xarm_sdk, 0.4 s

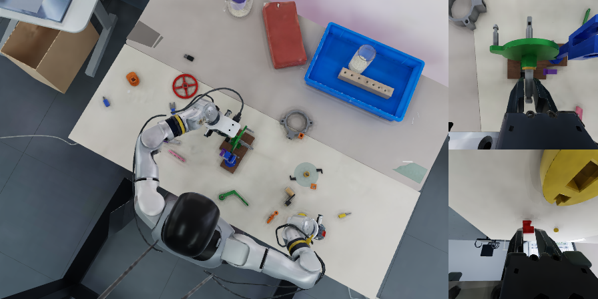R 154 -382 30, 9 -60 -79, 99 16 -1, 18. L 327 40 80, -5 -48 -88, -99 13 -2, 12. Camera 49 -72 1468, 16 7 -98, 40 -91 0
right.set_servo_cartesian([154.1, -381.9, 29.6, -179.4, 37.5, 99.5])
right.set_gripper_position(190)
left.set_servo_cartesian([327.0, 40.2, 80.2, -179.0, -28.6, -97.7])
left.set_gripper_position(125)

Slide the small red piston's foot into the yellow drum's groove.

right.set_servo_cartesian([153.4, -383.0, 25.7, -179.2, 37.7, 99.7])
right.set_gripper_position(0)
left.set_servo_cartesian([327.2, 40.2, 80.1, -178.9, -28.6, -97.7])
left.set_gripper_position(0)
